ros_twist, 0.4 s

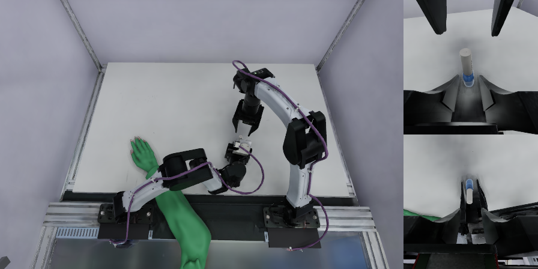R 306 -135 124, -2 -1 -100, -34 -94 1, 47. L 295 -128 24, 98 -21 -3, -21 -98 -4, 45. Camera -176 12 933, 49 2 -87, 2 -100 -1

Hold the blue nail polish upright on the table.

right_twist: {linear: {x: 0.001, y: 0.000, z: -0.002}, angular: {x: 0.00, y: 0.01, z: -0.01}}
right_gripper: {position: 0.047}
left_twist: {linear: {x: 0.000, y: 0.000, z: -0.002}, angular: {x: 0.00, y: 0.00, z: 0.00}}
left_gripper: {position: 0.046}
